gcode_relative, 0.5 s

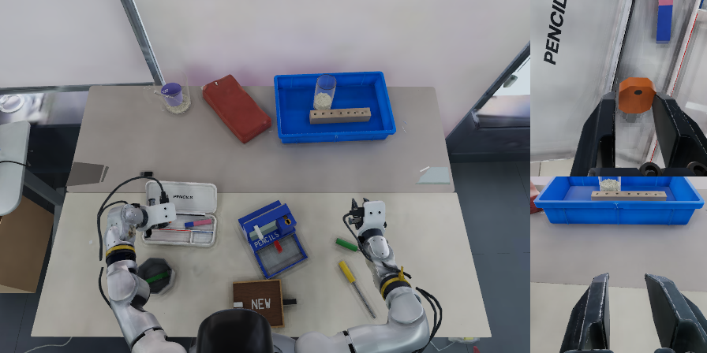R 365 -313 127, 94 3 -34, 3 -100 0, 24. L 382 208 40, 26 -38 -89, -97 -12 -23, 23. Camera 36 -45 1039, 42 -3 -91, -7 -100 0

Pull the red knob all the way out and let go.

T1 G91 G1 X0.0 Y0.0 Z0.0 A0.0 B0.0 C0.0 S24.3
T2 G91 G1 X0.1 Y-0.4 Z2.9 A0.1 B-0.1 C0.0 S38.4
